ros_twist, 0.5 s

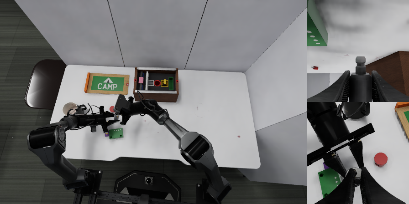R 321 177 167, 5 73 -68, 98 -15 -9, 7. L 313 206 72, 29 -76 -58, 94 33 4, 25. Camera 52 -18 996, 37 3 -93, 7 -100 0

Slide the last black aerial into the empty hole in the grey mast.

right_twist: {linear: {x: 0.001, y: 0.000, z: 0.003}, angular: {x: 0.00, y: 0.00, z: -0.02}}
right_gripper: {position: 0.022}
left_twist: {linear: {x: -0.036, y: 0.075, z: 0.019}, angular: {x: 0.07, y: -0.06, z: 0.12}}
left_gripper: {position: 0.000}
